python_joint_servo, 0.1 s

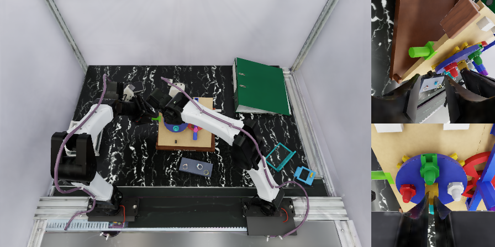R joints 55 124 116 -60 31 52, 330 60 155, 62 -4 -79, -6 -100 0, 6. L joints -5 92 62 -28 34 -38, 344 164 143, 40 -60 -69, 22 -67 71, 37. Camera -178 10 968, 51 1 -86, 0 -100 -1
right.servo_j([0.962, 2.165, 2.032, -1.052, 0.548, 0.914])
right.gripper.move(0.006)
left.servo_j([-0.086, 1.599, 1.080, -0.490, 0.596, -0.657])
left.gripper.move(0.037)

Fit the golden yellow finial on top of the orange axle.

right.servo_j([0.972, 2.178, 2.058, -1.074, 0.545, 0.857])
right.gripper.move(0.000)
